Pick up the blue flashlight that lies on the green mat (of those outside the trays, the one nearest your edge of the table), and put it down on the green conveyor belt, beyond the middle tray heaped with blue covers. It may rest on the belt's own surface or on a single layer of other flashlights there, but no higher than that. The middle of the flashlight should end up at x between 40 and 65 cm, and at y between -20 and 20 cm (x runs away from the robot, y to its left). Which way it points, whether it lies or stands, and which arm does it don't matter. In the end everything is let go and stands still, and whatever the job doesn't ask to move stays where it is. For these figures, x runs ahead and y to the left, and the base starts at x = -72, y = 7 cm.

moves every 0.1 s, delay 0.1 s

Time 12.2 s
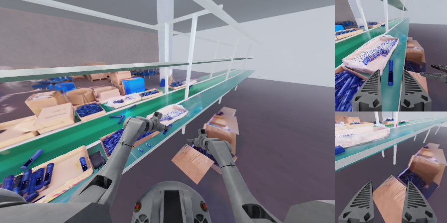C529 R556663406500566575600500500119e550603262 L495630415535563570589499455079e429594282 E500530

L503508506498500501465
L506514511497501501481
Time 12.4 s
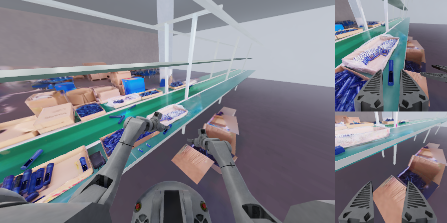C529 R556663406500566575600500500119e550603262 L495631416535563569590499456051e430594283 E500530

L509518515497501502500
L511524518496501502500
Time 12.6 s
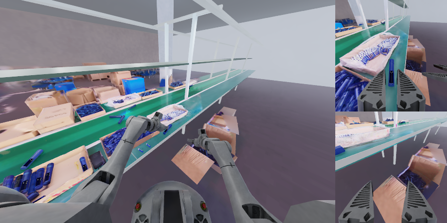C529 R556663406500566575600500500119e550603262 L496634419534565568590499456042e431593286 E500530

L511527519496501502500
L508523515497501502500
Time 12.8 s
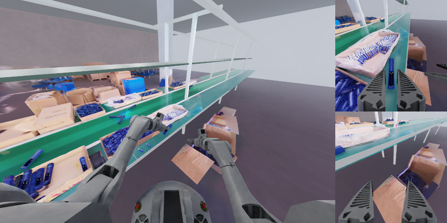C529 R556663406500566575600500500119e550603262 L498640422534568566589499455043e432591290 E500530

L506518510
L504512506
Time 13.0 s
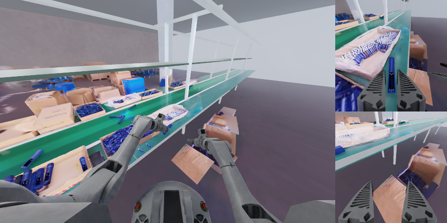C529 R556663406500566575600500500119e550603262 L499644425533569564589499455043e434589293 E500530

L503508502
L503504500499501500472
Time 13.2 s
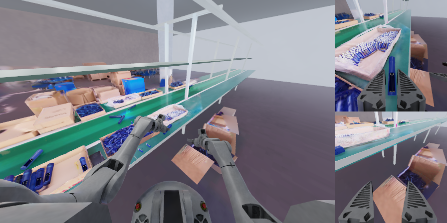C529 R556663406500566575600500500119e550603262 L499646426533569564589499455043e434588294 E500530

L503502500499501500472
L503501499500500500487
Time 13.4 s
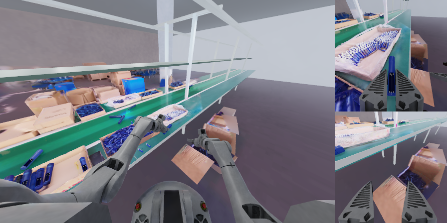C529 R556663406500566575600500500119e550603262 L499647426533569564589499455026e434588294 E500530

L503501498500500500491
L503501498500501500491
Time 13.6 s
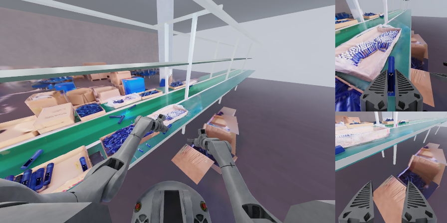C529 R556663406500566575600500500119e550603262 L499647426533569564589499455024e435588295 E500530

L502501498500501500491
L503491498
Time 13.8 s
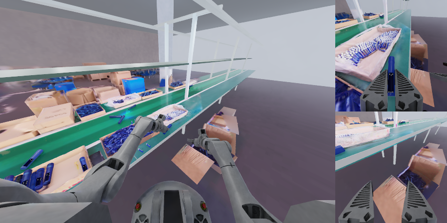C529 R556663406500566575600500500119e550603262 L499647426533569564589499455024e435588294 E500530

L503481499501500499490
L503464500505500497490
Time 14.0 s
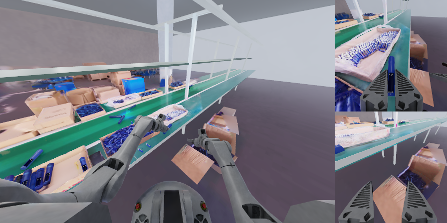C529 R556663406500566575600500500119e550603262 L500645426533569564589499454024e434588294 E500530

L503451500508500496490
L494451498508498496490
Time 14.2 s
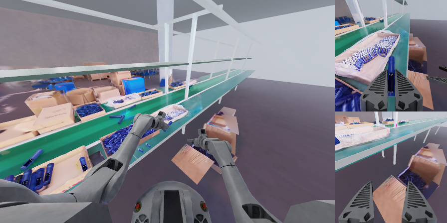C529 R556663406500566575600500500119e550603262 L501636427535565567589500454024e434589293 E500530

L485454499508496495490
L487474499505497497490
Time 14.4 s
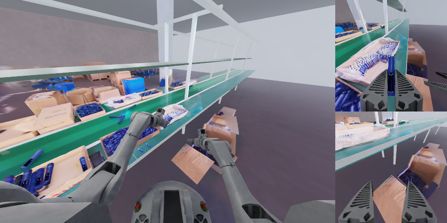C529 R556663406500566575600500500119e550603262 L499625427535560572590500456024e433590291 E500530

L496494497
L499502498
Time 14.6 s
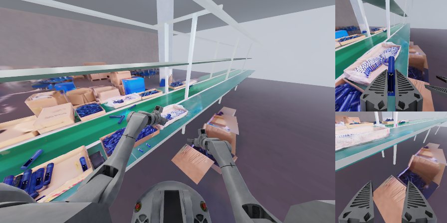C529 R556663406500566575600500500119e550603262 L497621427535557574590500457024e432591289 E500530

L499502499
L499502499
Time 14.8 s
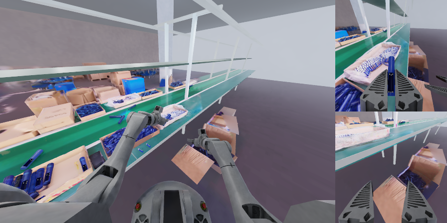C529 R556663406500566575600500500119e550603262 L497621427535557574590500457024e432592289 E500530

L499502499
L499502499
hold
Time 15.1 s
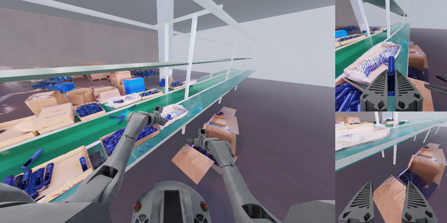C529 R556663406500566575600500500119e550603262 L497621426535557574590500457024e432592288 E500530

hold
hold
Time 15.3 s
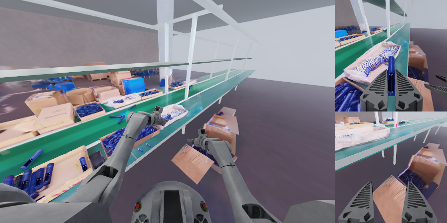C529 R556663406500566575600500500119e550603262 L497621426535557574590500457024e432592288 E500530

hold
L485495501500497499490
L471490502501494499490
L451490502502491499490
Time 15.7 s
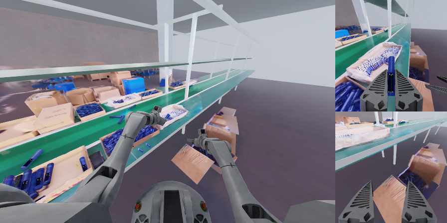C529 R556663406500566575600500500119e550603262 L493620427534557575592499460024e431592287 E500530

L439492501502489499490
L432495501501487500490
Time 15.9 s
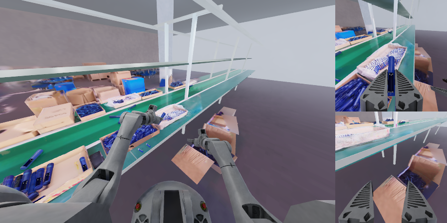C529 R556663406500566575600500500119e550603262 L482617428529555578594499466024e430593285 E500530

L433497501501488500490
L432499502501488500490
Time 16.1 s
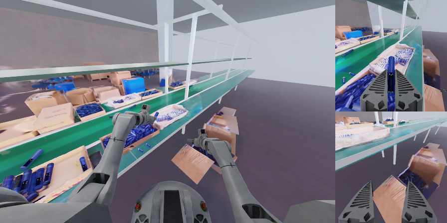C529 R556663406500566575600500500119e550603262 L468616428522555581597498475024e428594282 E500530

L431500502500488501490
L432499503500488501490
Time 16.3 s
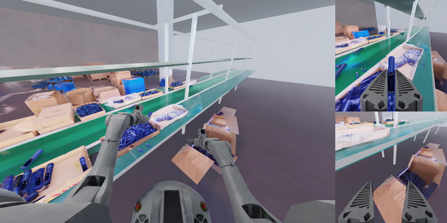C529 R556663406500566575600500500119e550603262 L454616429515554583599498483024e425595280 E500530

L430500503500487501490
L429503503500487501490
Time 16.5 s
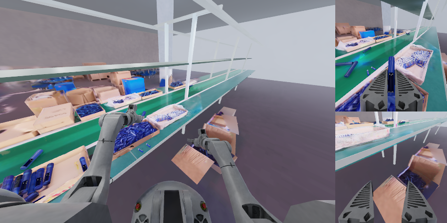C529 R556663406500566575600500500119e550603262 L440615429507554584600498492024e424595279 E500530

L431502504500488501490
L430501505500487501490
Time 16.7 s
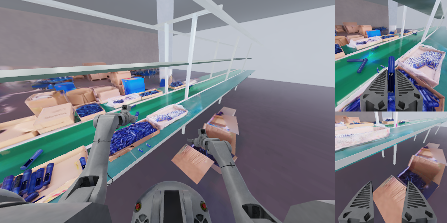C529 R556663406500566575600500500119e550603262 L425617430500555584600499501024e422595278 E500530

L430502505500487500490
L431505505499488500490
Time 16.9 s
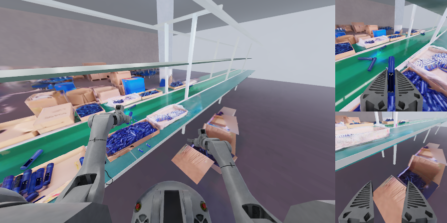C529 R556663406500566575600500500119e550603262 L411617430492555583599499510024e421594279 E500530

L430507505499488501490
L430511505498487501490
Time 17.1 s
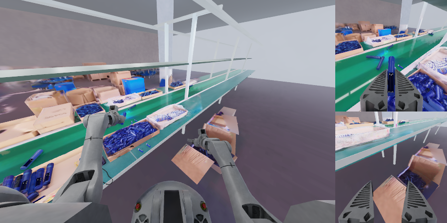C529 R556663406500566575600500500119e550603262 L397619431485556582598498519024e419592280 E500530

L432515504497487500490
L436522505496489499490
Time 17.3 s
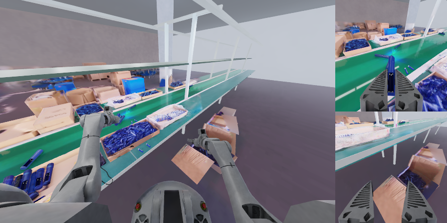C529 R556663406500566575600500500119e550603262 L383623431478558579596499528024e417590282 E500530

L437527505495490498490
L448531504494494498490
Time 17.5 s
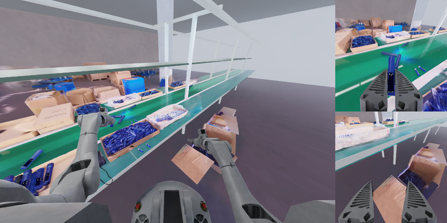C529 R556663406500566575600500500119e550603262 L371629432473561575594499535024e415587286 E500530

L458532504493498498490
L472530503494500499490
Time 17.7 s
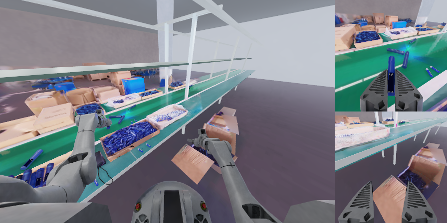C529 R556663406500566575600500500119e550603262 L361636432472565571592498538024e411582290 E500530

L481525503495500499490
L491518504497501499490
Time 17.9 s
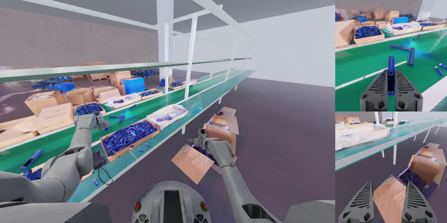C529 R556663406500566575600500500119e550603262 L356643432473568568592499538024e408576293 E500530

L494510504
L498503503
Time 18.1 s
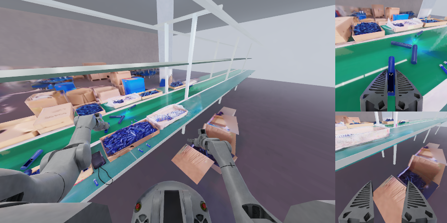C529 R556663406500566575600500500119e550603262 L355647433474570567592499538024e407573295 E500530

L500499502
L501498502
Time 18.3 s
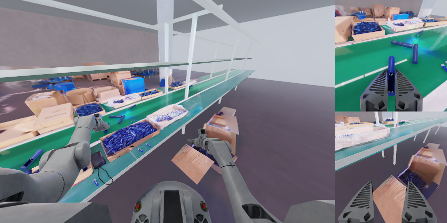C529 R556663406500566575600500500119e550603262 L354647433474570567592499538024e406573295 E500530

L501498502
hold
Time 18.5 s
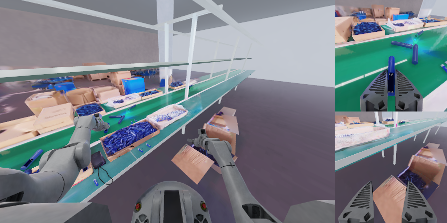C529 R556663406500566575600500500119e550603262 L354647433473570567592499538024e406573295 E500530

hold
hold
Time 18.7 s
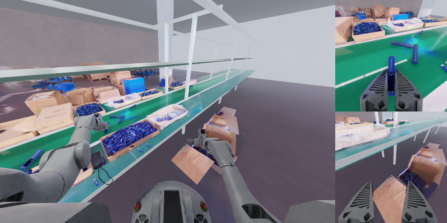C529 R556663406500566575600500500119e550603262 L354647433473570567592499538024e406573295 E500530

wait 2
L500502501
L500504501
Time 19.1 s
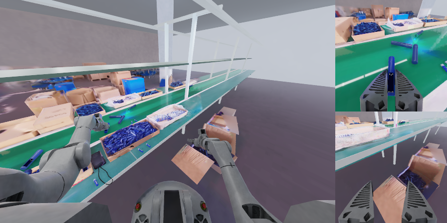C529 R556663406500566575600500500119e550603262 L354647433473570567593499538024e406573295 E500530

L500506500499500500490
L500505500
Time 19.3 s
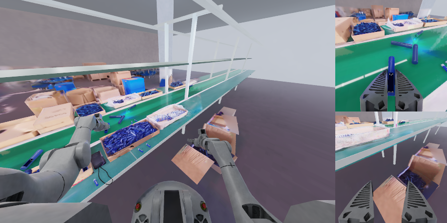C529 R556663406500566575600500500119e550603262 L354648433473570567593499538024e406572296 E500530

L500505500
L499506499
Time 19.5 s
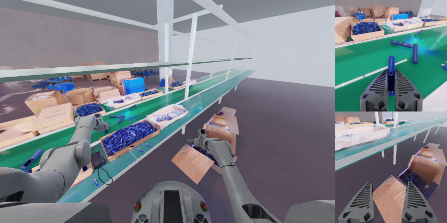C529 R556663406500566575600500500119e550603262 L354648434474570567593499537024e406572296 E500530

L499507498
L500500500500500500490
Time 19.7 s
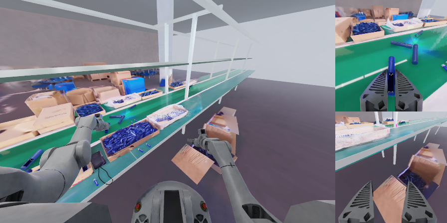C529 R556663406500566575600500500119e550603262 L354648434473569567593499537024e406571296 E500530

L500500500
hold
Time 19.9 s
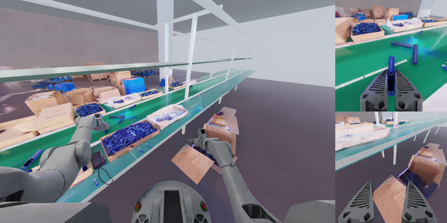C529 R556663406500566575600500500119e550603262 L354648435473569567593499537024e406571296 E500530

L500503499
L500501499500500500529
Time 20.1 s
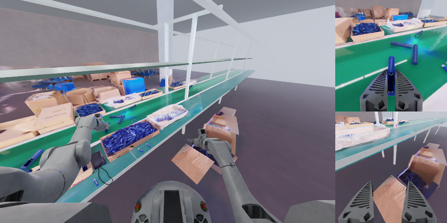C529 R556663406500566575600500500119e550603262 L354648434473569567593499537024e406571296 E500530

L500500499500500500529
L500500499500500500520
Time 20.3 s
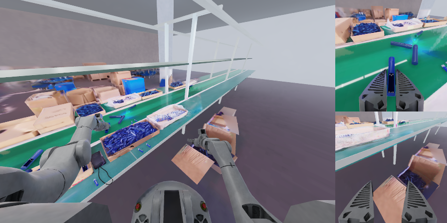C529 R556663406500566575600500500119e550603262 L354647435473569567593499537040e406571296 E500530

L500501498
L502491496501500500507
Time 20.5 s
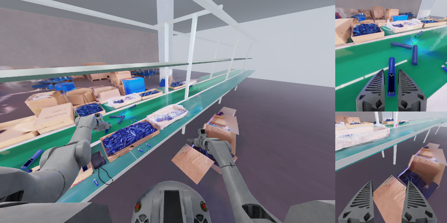C529 R556663406500566575600500500119e550603262 L354647435473569568593500537050e406572296 E500530

L503481493502500500507
L507469485505500501522
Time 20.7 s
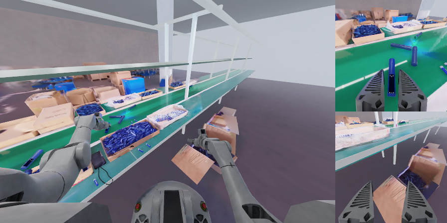C529 R556663406500566575600500500119e550603262 L354643434473568568593500537054e407574294 E500530

L510461478507500502519
L511466474506500503511
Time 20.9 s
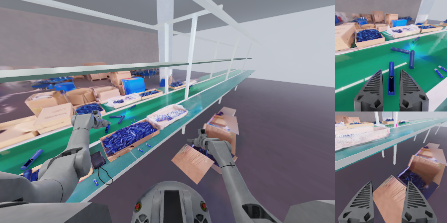C529 R556663406500566575600500500119e550603262 L355635432472564572593499537068e408579289 E500530

L510473475505500502500
L506488485503500501500
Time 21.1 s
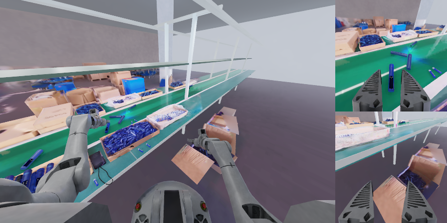C529 R556663406500566575600500500119e550603262 L357627427471560575593500537074e409585283 E500530

L502499493
L500504497
